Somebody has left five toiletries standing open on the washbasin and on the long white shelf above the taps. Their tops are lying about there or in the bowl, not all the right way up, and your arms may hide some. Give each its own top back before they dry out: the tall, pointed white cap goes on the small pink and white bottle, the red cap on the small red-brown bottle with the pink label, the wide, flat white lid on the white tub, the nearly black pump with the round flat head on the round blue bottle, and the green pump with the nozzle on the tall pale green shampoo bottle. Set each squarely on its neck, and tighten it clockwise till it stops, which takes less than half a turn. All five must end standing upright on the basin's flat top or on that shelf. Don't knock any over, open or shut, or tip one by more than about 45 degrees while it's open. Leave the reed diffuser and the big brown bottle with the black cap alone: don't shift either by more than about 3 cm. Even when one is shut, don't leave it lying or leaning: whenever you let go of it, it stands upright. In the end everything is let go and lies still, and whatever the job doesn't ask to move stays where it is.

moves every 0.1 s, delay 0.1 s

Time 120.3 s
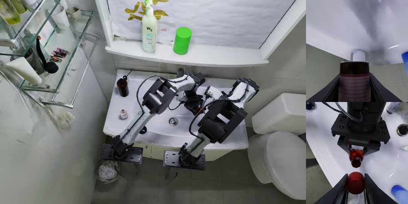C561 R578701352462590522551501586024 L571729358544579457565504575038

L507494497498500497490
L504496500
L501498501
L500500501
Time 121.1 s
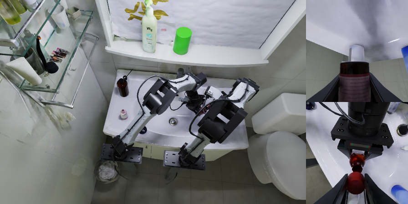C561 R578701352462590522551501586024 L573727357547576456566503575038

L499501500
hold
R502504503501501499507
R503507506
R501513507
R497519507
R494524505
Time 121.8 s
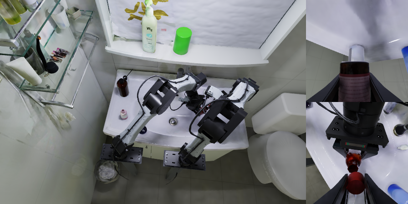C561 R579702354464590524551497586024 L573727357547576456566503575038

R494526504
R494527503
R493527502498501502500
R493524500498501502500
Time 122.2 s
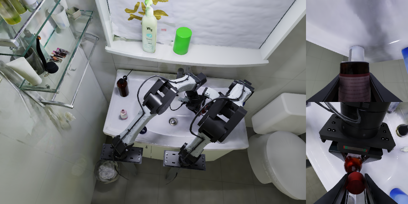C561 R577707355464590523551498586024 L573728357546577456565504576038

R495522501 L500495500
R498516501 L501494500
R499512501 L501494500
R499511500 L501494499
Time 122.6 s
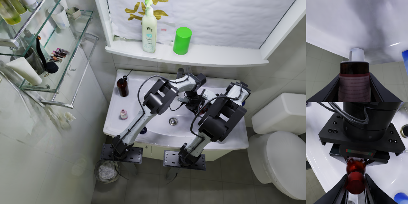C561 R575710355462590523551499586024 L573729357546578457565504576038

R499511500 L501494499
R500511501498504501500 L502494499
R501511502497507502500 L501494498
R503510503495517503500 L502494498
R505511504492527504500 L502494497
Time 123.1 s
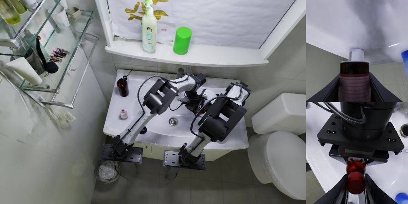C561 R575710355462589524555501583024 L572729358545578457565504576038

R506510503490540506500 L502494498
R508510502488551507500 L503493498
R509509501486559508500 L504492498500501497490
R509509500485563509500 L504492498500501497490
